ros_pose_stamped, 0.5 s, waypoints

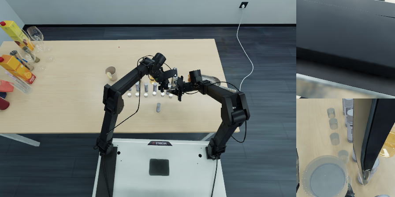R 357 -60 100, 12 85 -51, 99 -16 -3, 23. L 359 -48 147, -2 -56 -83, -100 0 2, 43. Camera -159 45 957, 47 3 -88, 3 -100 -1
right_pose: {position: {x: 0.3567, y: -0.0603, z: 0.1003}, orientation: {x: -0.667, y: -0.556, z: -0.370, w: 0.331}}
right_gripper: {position: 0.0229}
left_pose: {position: {x: 0.3587, y: -0.0475, z: 0.1474}, orientation: {x: 0.678, y: -0.673, z: 0.202, w: 0.215}}
left_gripper: {position: 0.0433}

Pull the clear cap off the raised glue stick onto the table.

right_pose: {position: {x: 0.3570, y: -0.0607, z: 0.1002}, orientation: {x: -0.667, y: -0.555, z: -0.370, w: 0.331}}
right_gripper: {position: 0.0000}
left_pose: {position: {x: 0.3593, y: -0.0530, z: 0.1464}, orientation: {x: 0.679, y: -0.673, z: 0.202, w: 0.215}}
left_gripper: {position: 0.0000}
